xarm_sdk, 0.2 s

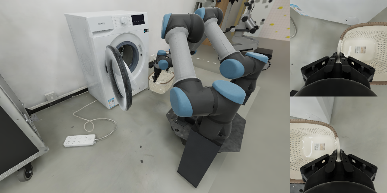R 727 -408 302, 17 3 -99, 20 -98 1, 10. L 666 -120 300, 17 4 -98, 21 -98 0, 10. Camera -64 766 948, 56 -57 -60, -71 -70 0
right.set_servo_cartesian([727.1, -408.4, 302.1, 179.6, -9.7, 11.7])
right.set_gripper_position(103)
left.set_servo_cartesian([666.1, -119.8, 300.1, -179.8, -10.1, 11.8])
left.set_gripper_position(104)

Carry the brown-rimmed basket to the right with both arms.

right.set_servo_cartesian([719.8, -421.3, 288.0, 180.4, -9.6, 10.8])
right.set_gripper_position(3)
left.set_servo_cartesian([663.2, -131.3, 286.8, -179.8, -10.1, 11.0])
left.set_gripper_position(0)
